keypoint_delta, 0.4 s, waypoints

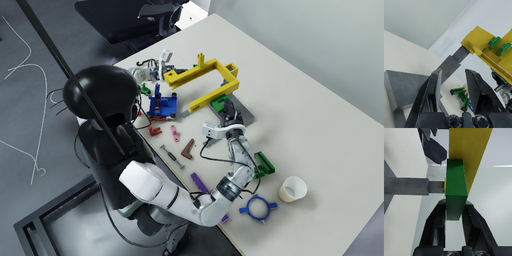R 110 582 445, -13 1 99, -1 -100 1, 16. L -9 641 637, 98 -17 -13, -22 -66 -71, 30. Camera 824, 0 85 52, 100 0 0

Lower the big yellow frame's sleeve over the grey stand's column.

R500516500500484500501515499 L500500500499497497501503503
